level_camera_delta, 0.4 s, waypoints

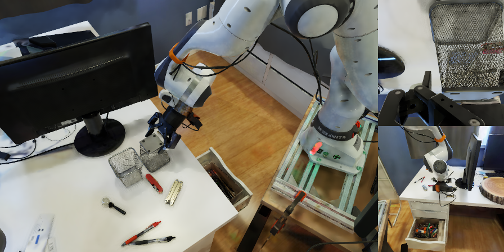R -134 791 555, -58 70 -42, 58 0 -81, 88. Camera 877, 0 77 63, 100 0 0

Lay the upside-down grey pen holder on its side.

R500501497501500499500
